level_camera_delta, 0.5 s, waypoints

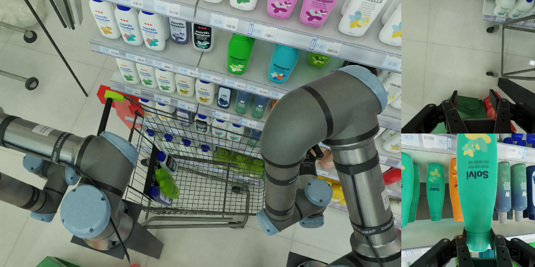R 353 1115 456, 4 16 99, -100 0 4, 39. L -596 1463 384, 0 100 4, 99 0 -14, 62. Camera 1022, 0 92 38, 100 0 0

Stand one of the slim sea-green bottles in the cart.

R268510494500431500462 L500500500
